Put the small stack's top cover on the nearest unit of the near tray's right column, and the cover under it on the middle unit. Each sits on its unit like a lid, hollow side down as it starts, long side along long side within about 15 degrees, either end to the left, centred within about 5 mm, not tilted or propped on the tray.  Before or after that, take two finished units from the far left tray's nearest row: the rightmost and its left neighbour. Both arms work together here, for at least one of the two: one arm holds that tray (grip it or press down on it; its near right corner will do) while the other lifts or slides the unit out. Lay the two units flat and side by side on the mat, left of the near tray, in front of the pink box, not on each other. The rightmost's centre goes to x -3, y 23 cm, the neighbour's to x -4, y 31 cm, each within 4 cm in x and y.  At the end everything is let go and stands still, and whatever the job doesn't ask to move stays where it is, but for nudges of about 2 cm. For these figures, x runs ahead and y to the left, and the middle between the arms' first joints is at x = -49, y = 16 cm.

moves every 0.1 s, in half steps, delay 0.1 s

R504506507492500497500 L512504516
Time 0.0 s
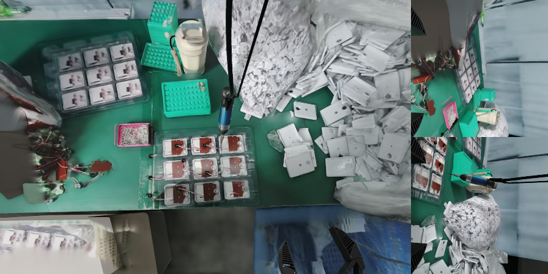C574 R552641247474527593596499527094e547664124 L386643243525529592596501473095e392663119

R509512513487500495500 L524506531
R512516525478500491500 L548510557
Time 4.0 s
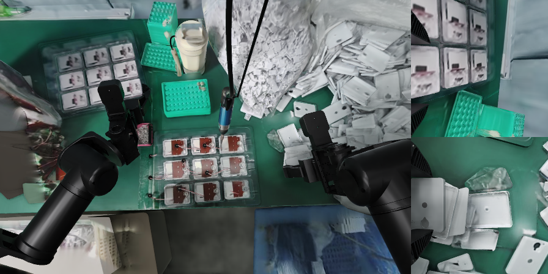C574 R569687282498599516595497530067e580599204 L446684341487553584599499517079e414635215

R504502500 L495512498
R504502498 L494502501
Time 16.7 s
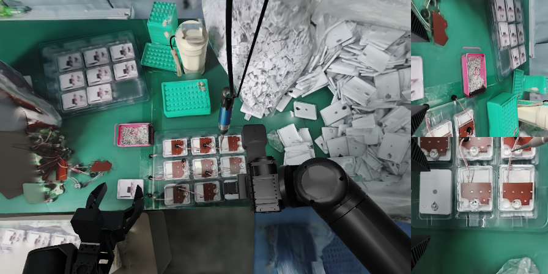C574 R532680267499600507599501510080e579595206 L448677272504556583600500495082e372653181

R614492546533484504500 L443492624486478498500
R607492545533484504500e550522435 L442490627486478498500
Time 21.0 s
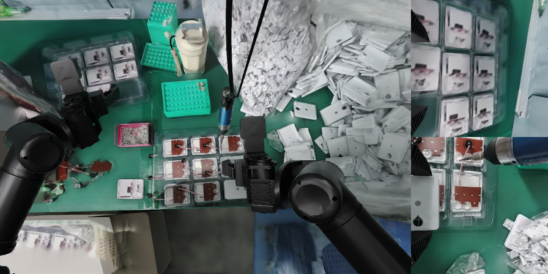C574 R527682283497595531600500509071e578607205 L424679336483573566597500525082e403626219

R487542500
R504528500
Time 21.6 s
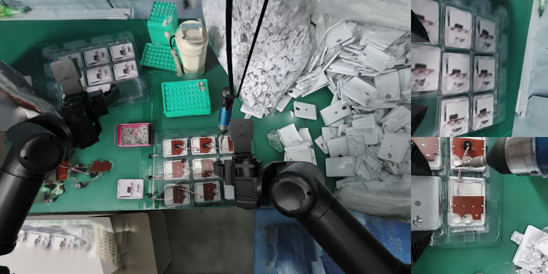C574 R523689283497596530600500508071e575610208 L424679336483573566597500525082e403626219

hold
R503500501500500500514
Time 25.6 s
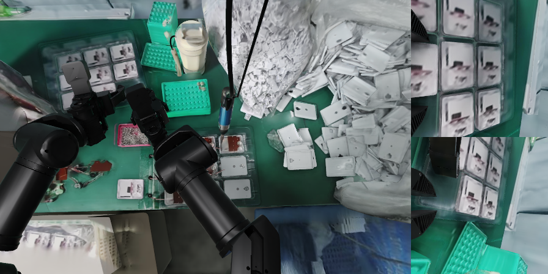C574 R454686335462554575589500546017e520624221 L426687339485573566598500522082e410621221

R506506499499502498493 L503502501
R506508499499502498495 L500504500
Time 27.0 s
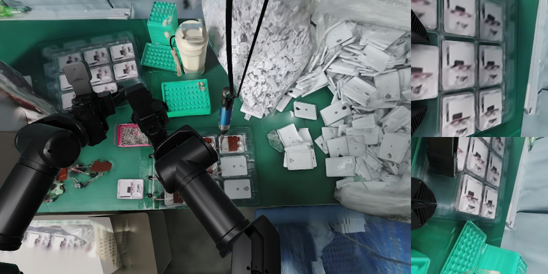C574 R454686336462554575589500545000e520624221 L426688339485573566598500522082e411621221

R504506498 L500500500500502500495
R504506498 L500500500500502500495
R504506498 L497498499500500500492
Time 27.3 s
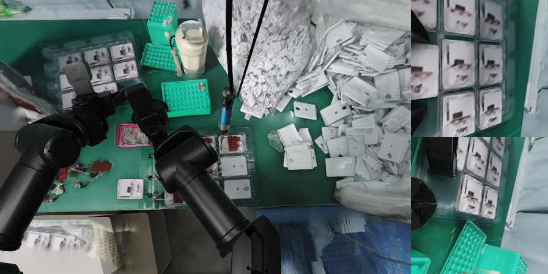C574 R454686336462554575589500545000e520624221 L427688339486573567598500521081e411621221

R504506498 L497500499500500500492
R504506498 L499502498500500500492
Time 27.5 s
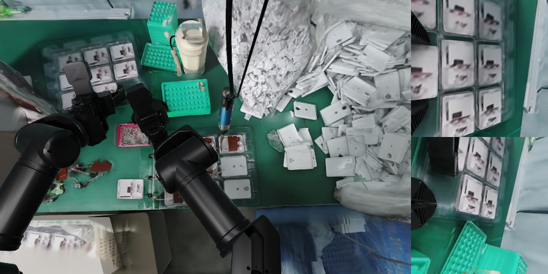C574 R454686336462554575589500545000e520624221 L426687339485573567598500521075e410621221

R504506498 L499502498500500500492
R504506498 L499502498500500500492
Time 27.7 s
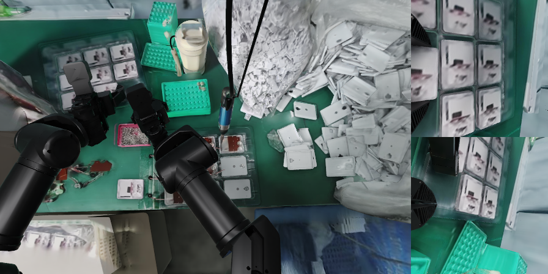C574 R454686336462554575589500545000e520624221 L427687339486573567598500521072e410621221

R504506498 L499502498500500500492
R502506499 L499502498500500500495
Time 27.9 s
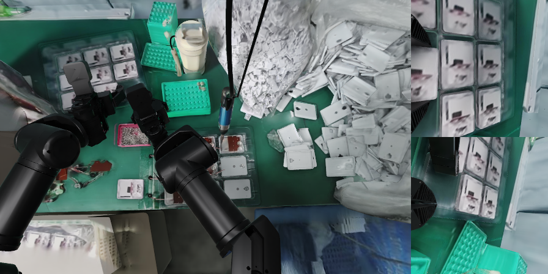C574 R454686336462554575589500545000e520624221 L427687339486573567598500521072e410622221

R502506499 L499502498500500500495
R504506498 L499482498500500500506
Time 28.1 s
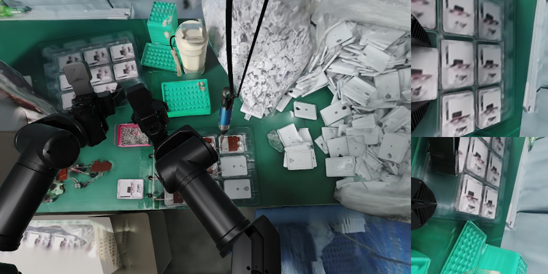C574 R454686336462554575589500545000e520624221 L427687339486573567598500521071e409622221

R503506496 L500462496
R503506496 L503438470500504500500
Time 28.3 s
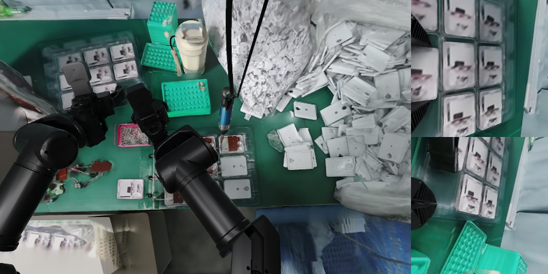C574 R454686336462554575589500545000e520624221 L426686338485573566598500522071e407622221

R501506497 L506428444502506499500
R502506499 L505456411504510498500
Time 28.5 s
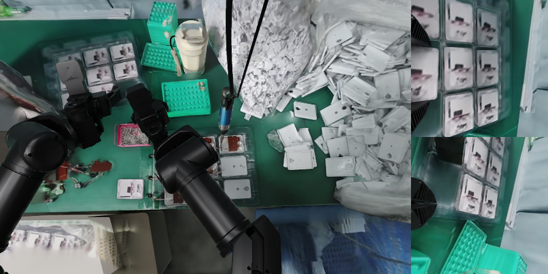C574 R454686336462554575589500545000e520624221 L425680334485574566598501521071e400624219

R502506499 L512488385502512499500
R501506497 L510506370500514500500
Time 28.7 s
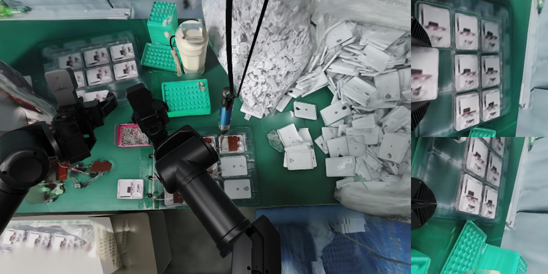C574 R454686336462554575589500545000e520624221 L425676325487573567598501519071e390630214

R501506497 L511502372501514497500
R501506497 L507500374502512499500e435554418
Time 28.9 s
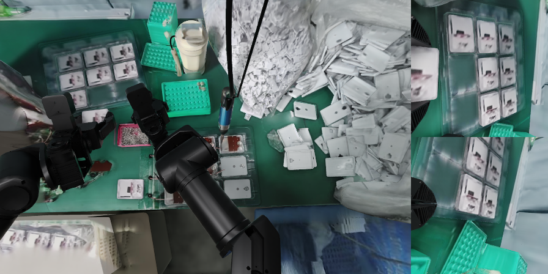C574 R454686336462554575589500545000e520624221 L426677311490574567599501514071e381636206

R501506497 L506502372502512499500e443546417
R501506497 L510504370501514497500
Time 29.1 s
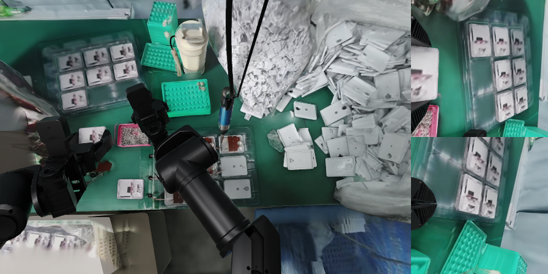C574 R454686336462554575589500545000e520624221 L426677295493573568600500509071e372641196

R501506497 L502502372502512499500
R501506497 L506508377502510499500
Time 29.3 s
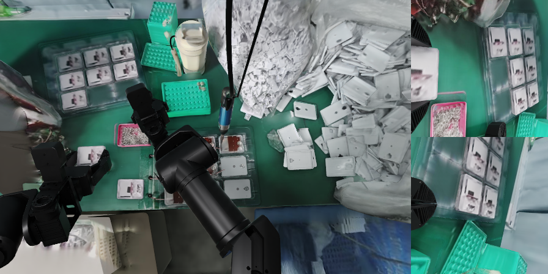C574 R454686336462554575589500545000e520624221 L426678286495573568600500506071e368643190

R501506497 L505516379500510500500
R501506497 L505540415500508500500
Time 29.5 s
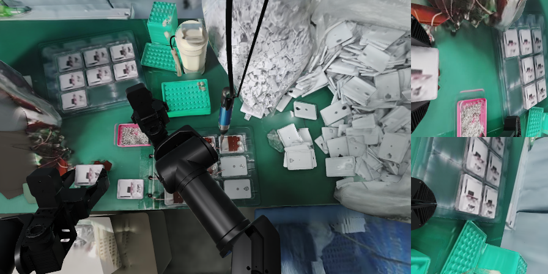C574 R454686336462554575589500545000e520624221 L426679274498573568600500503071e362644182

R501506497 L501560453
R501506497 L504556476
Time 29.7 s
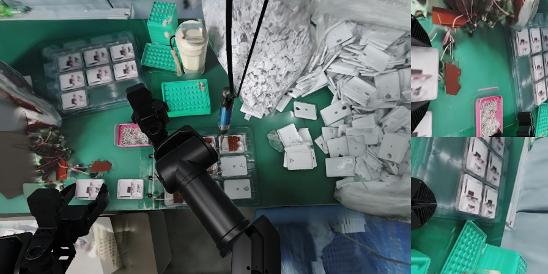C574 R454686336462554575589500545000e520624221 L426683267499573569600500501071e359644176

R501506497 L505540487e506518481
R501506497 L502520499
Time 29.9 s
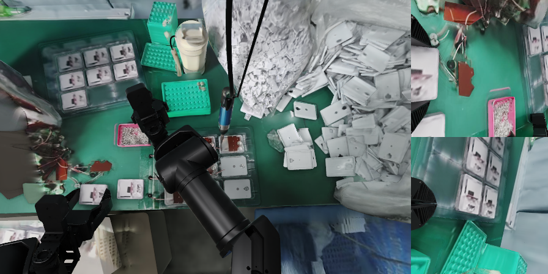C574 R454686336462554575589500545000e520624221 L426689265499573568600500501071e359646173

R501506497 L502512499
R501506497
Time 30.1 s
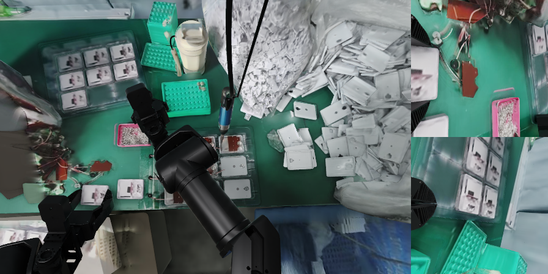C574 R454686336462554575589500545000e520624221 L426691264499573568600500501072e360647172

R501506497
R501506497
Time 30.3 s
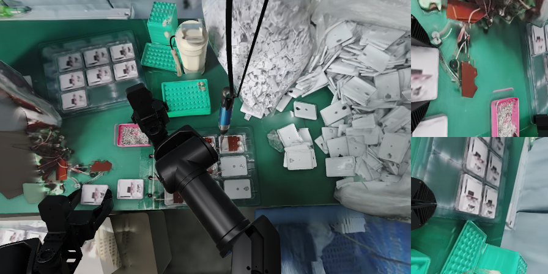C574 R454686336462554575589500545000e520624221 L426691265500573569600500501072e360647172

R501506497
R501506497
R501506497
R501506497
R501506497
R501506497 L502500499
R501506497 L502498499
R501506497 L502498499500500500514
R501506497 L502500499500500500510
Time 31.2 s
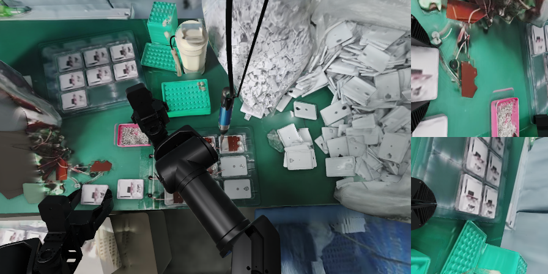C574 R454686336462554575589500545000e520624221 L426691265499573569600500501072e360647172

R501506497 L502498499500500500507
R501506497
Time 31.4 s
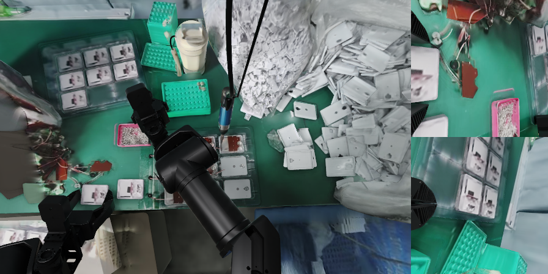C574 R454686336462554575589500545000e520624221 L426691264499573568600500501080e360647172

R501506497
R501506497
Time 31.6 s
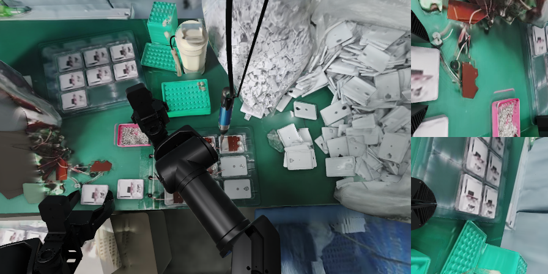C574 R454686336462554575589500545000e520624221 L426691264499573568600500501081e360647172

R501506497
R503484496497500499514 L503482501
R502464495497500499506 L500466500
R505424484500500500540 L497436495502500499507
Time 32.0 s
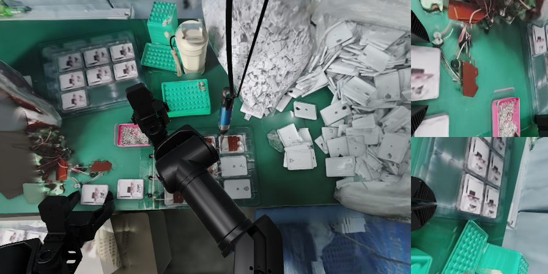C574 R455685335463555574589500545005e522624222 L427689264499573568600500501081e360646172

R502388472504498503540 L491418487502500499507
R509390446504496504540 L488412477503500501513
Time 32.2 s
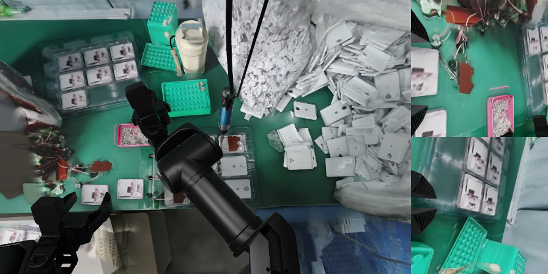C574 R457679332464557574590500544023e529622222 L427683262500574567600500501083e359645173

R513412422504498504540 L486418467503500501510
R513442431504498503540 L490440471503500501506
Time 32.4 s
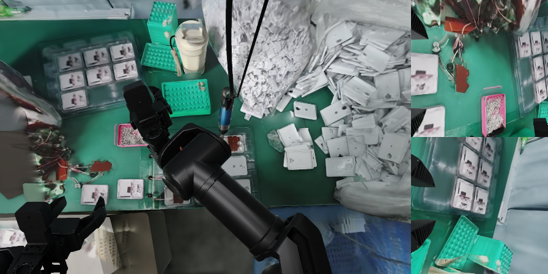C574 R459669327464556575590500544049e539620222 L425674259500574567600500501090e356642174

R501458448504496503540 L490456480
R497472477501498502526e518510491 L495478489e485478501
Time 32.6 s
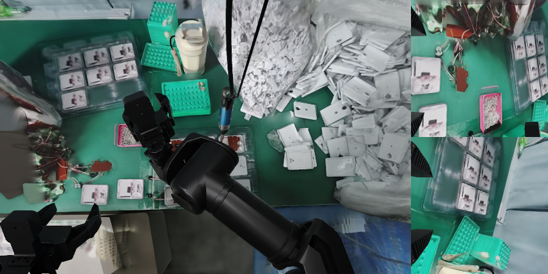C574 R461665320463555575590500544074e547620220 L425669256499573568600500501094e354639173

R496484493501498502514e503510496 L496490500e487482502
R494488501502500504505
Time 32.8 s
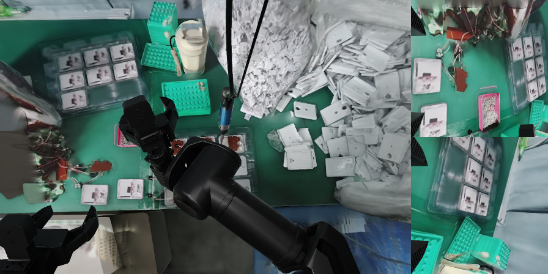C574 R461664318463556574589500545092e548621220 L424667256499573568600500501094e353638173

R494490501
R495488503
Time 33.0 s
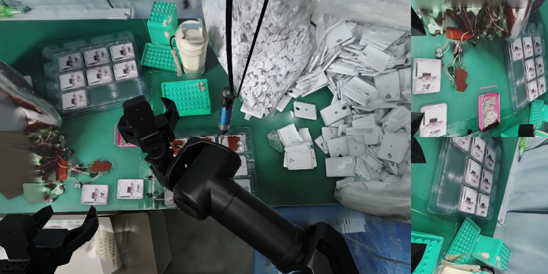C574 R461664318463556574589500545095e548621219 L424667256499573568600500501094e353637174

R496486504
R496490502
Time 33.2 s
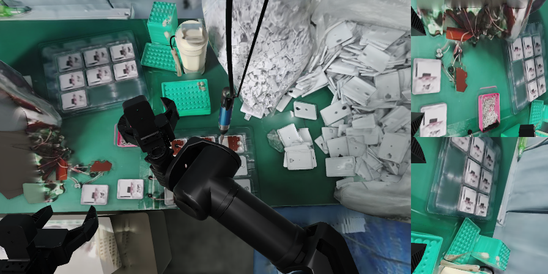C574 R461664318462555574589500545095e548621219 L424667256499573568600500501094e353637174

R496494502
R498496501
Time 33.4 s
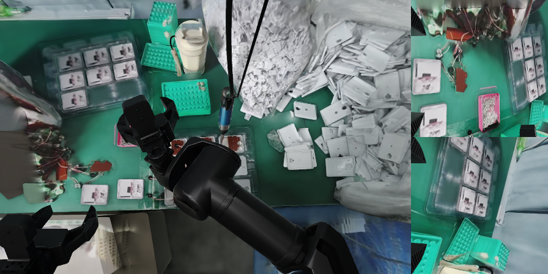C574 R461663318462555575589500545095e548621219 L424667256499573568600500501094e353637174

hold
hold
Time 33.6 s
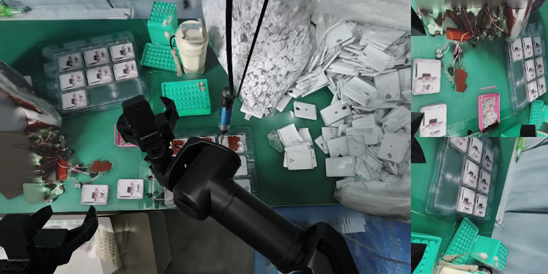C574 R461663318462555575589500545095e548621219 L424667256499573568600500501094e353637174

hold
hold
